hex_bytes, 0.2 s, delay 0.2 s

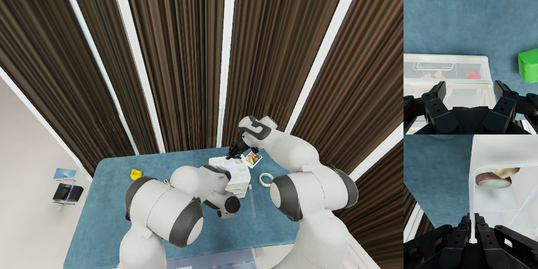R 138 862 662, -62 78 -8, 13 0 -99, 5. L 80 1017 493, -9 84 53, -98 0 -18, 72. Camera 1103, -2 71 70, 100 2 0

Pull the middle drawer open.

8028047FE800800800FFF91B81474A800800800545
